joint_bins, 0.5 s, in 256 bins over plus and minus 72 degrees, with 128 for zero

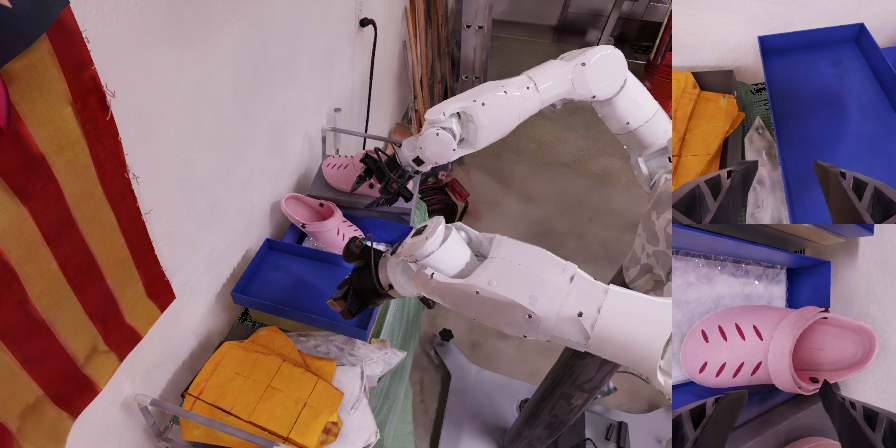R joints 40 -88 -51 -68 72 33 30, 625 -18 196, 60 4 -80, 80 0 60, 51. L joints -59 -40 62 -88 -129 40 6, 576 300 238, 64 -14 -75, -21 -98 0, 41. Camera 421 763 889, 24 -68 -70, -94 -33 0

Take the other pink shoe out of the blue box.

108 121 123 153 123 117 132 152 128 128 128 128 128 128 128 121
